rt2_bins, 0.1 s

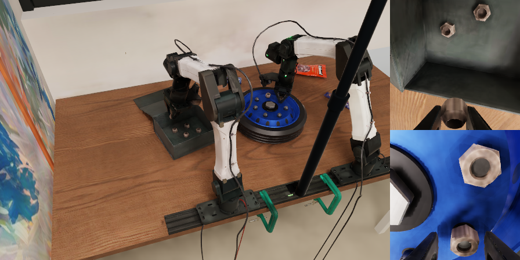R 383 -132 94, -3 -1 -100, 80 -60 -1, 37. L 365 336 139, 16 20 -97, -94 -26 -21, 20. Camera -487 511 912, 68 -21 -70, -29 -96 0

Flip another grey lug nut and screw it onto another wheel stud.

0 128 128 127 127 129 128 221 127 124 133 122 113 126 219
